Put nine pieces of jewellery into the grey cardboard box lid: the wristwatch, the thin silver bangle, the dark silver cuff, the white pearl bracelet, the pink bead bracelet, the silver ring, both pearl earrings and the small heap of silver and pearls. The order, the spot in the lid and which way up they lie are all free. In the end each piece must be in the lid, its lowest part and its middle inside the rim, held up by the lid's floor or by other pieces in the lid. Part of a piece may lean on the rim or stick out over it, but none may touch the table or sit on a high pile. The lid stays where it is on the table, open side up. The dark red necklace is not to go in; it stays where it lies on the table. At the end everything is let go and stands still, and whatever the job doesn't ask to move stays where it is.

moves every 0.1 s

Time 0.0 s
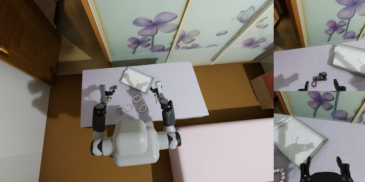C572 R542792359484560579598497522070e567783234 L435788352508557582600498491071e420781225

L508505492494504503460
L517511485488509506460
L521509483487511507460
L518509483487511508479
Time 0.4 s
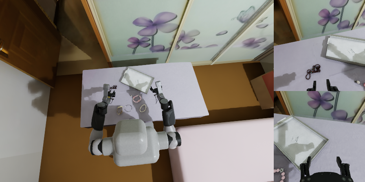C572 R542792359484560579598497522070e567783234 L441792348513567573598500483029e414779229

L517513480485512511491e430458537
L517516479484513512500e441456543
L515516479484513512500e455457546
L513515481485513512500e471462545
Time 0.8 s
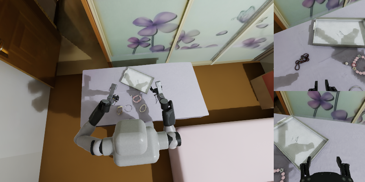C572 R542792359484560579598497522070e567783234 L451799338516585551593505463020e392764246

L513511486487511510500
L515511487487511509500
L517511487488511508500e496472542
L515511487488511509500
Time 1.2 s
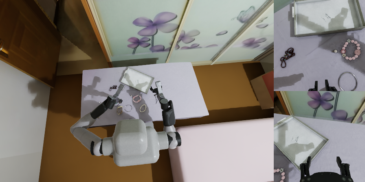C572 R542792359484560579598497522070e567783234 L458804330512595530585505448020e389753262

L514512487488511509500
L518513487487511508500
L515513487488510508500
L512511491490509507500
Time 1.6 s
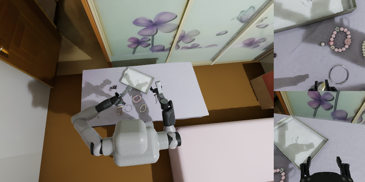C572 R542792359484560579598497522070e567783234 L465810324506599512577503436020e393745276

L509509493492507505500e511474528
L506508497496505504500
L504508498498503503500
L505509496
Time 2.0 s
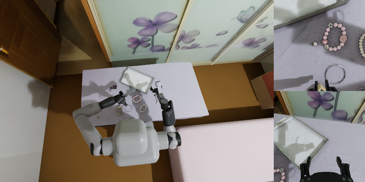C572 R542792359484560579598497522070e567783234 L468813321502600503572501431020e397739283

L504507496498501501500e504487509
L504507495e503483511
L501505500500501502500
L502505498499502501500
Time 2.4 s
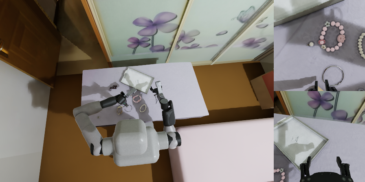C572 R542792359484560579598497522070e567783234 L470816319501600501571500429020e398735287

L503505497
L501504498e503489507
L501502499e503488507
L498499503
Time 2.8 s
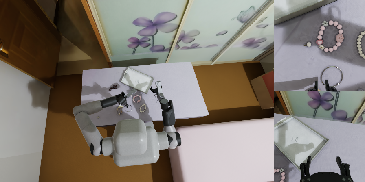C572 R542792359484560579598497522070e567783234 L470817319501600500570500429020e399733288

hold
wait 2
L500503502
L501506502
L502508500e505492507
